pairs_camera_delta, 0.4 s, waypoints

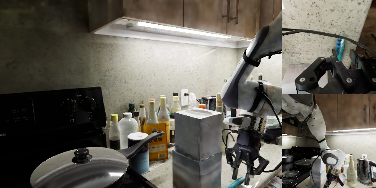R 340 290 614, -27 96 -12, 59 7 -81, 36. Camera 396, -3 -99 -13

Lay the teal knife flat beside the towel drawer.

position x=-1 y=+5 z=+2 rotation rx=+1.3 ry=+0.0 rz=-0.2
